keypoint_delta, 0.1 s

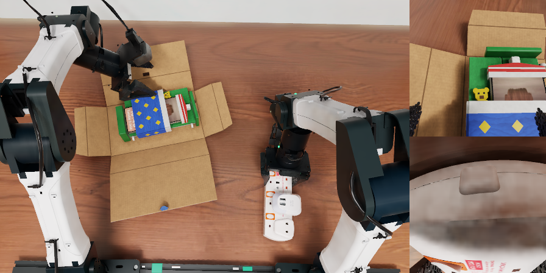R 186 728 181, -5 91 -42, 99 0 -10, 66. L -149 626 427, 74 67 6, 16 -8 -98, 92. Camera 750, -1 92 39, 100 1 0

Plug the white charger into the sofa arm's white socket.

R521486498514501520427503506 L517473496513484498483523494
